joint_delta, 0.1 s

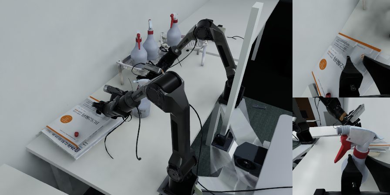R joints 15 121 -61 -86 -67 36, 340 2 121, 5 96 -28, 100 -5 1, 35. L joints -9 100 -47 57 -15 -7, 417 181 108, 72 -31 -62, -68 -52 -52, 38. Camera -174 795 834, 41 -67 -62, -85 -52 0

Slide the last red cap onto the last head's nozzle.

R503495503497515510465 L499495425405691520499
